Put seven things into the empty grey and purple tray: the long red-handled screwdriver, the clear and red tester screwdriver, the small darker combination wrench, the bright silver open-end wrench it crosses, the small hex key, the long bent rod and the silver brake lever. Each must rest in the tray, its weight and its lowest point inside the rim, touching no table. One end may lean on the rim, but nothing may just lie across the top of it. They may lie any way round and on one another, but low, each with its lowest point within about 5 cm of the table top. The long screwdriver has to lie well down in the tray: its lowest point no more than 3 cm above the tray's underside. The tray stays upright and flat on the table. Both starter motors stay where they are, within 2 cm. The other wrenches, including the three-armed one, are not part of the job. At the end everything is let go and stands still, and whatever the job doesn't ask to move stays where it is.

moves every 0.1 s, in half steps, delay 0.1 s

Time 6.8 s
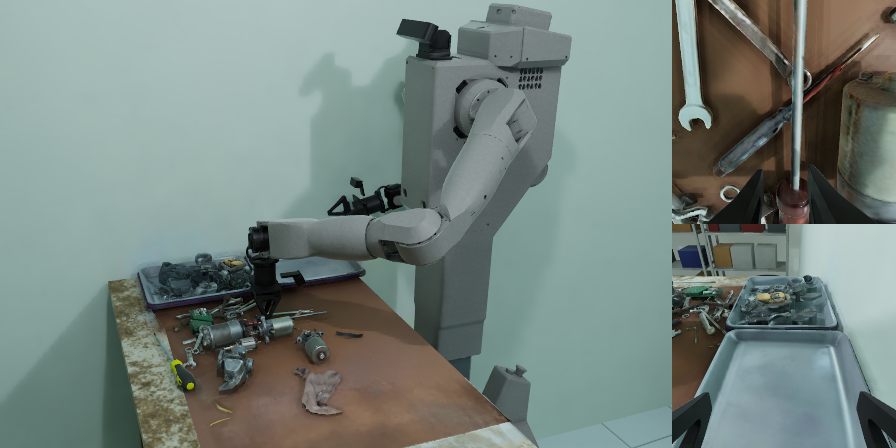C520 R497676750409521465464500593089e654643772 L455712649501600500530500405027e547636597

L491504497
L489504500
L495506502
L499508504e491486497
L499510504e491484495
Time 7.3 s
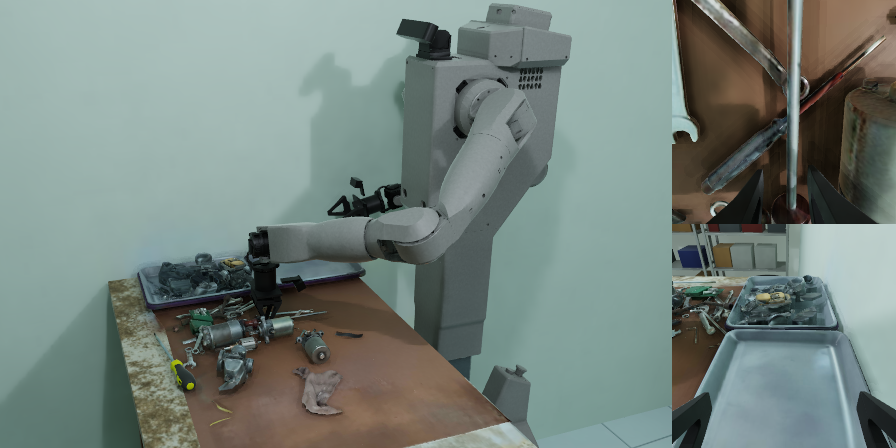C520 R497676750409521465464500593089e654643772 L454713648500600501531500405027e546635597

L497502497
L495498496
hold
hold
hold
L499500502500498500473
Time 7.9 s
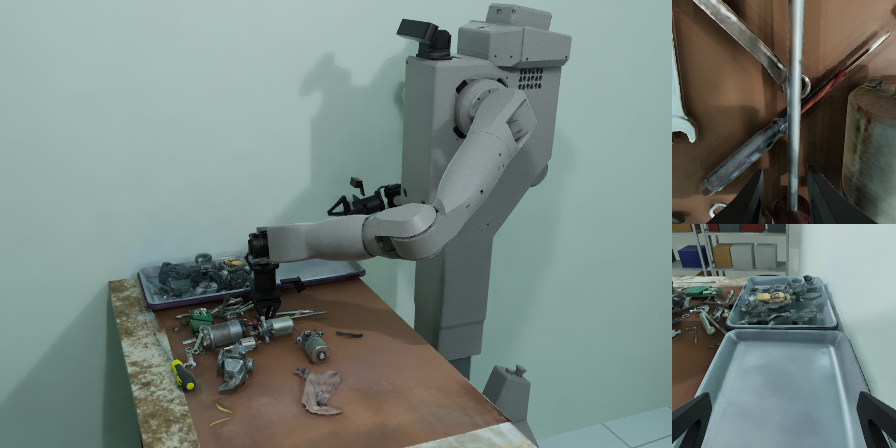C520 R497676750409521465464500593089e654643772 L453713648500600499530500405027e545634596

L499500502500498500473
L500500500500500500488
L500500500500500500495
L499500502500500500495
L499500502500500500495
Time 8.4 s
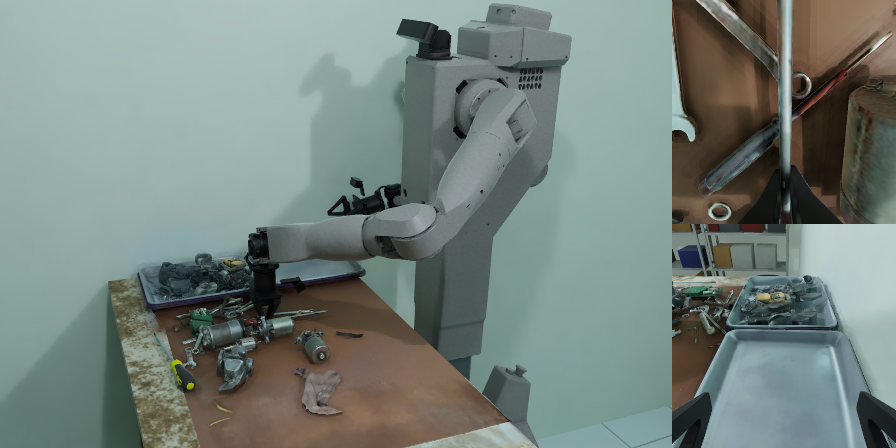C520 R497676750409521465464500593089e654643772 L453713648500600499531499405006e545633596

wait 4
L502486501
L506470502
L509448503
L508432507
L508434526
L511448546
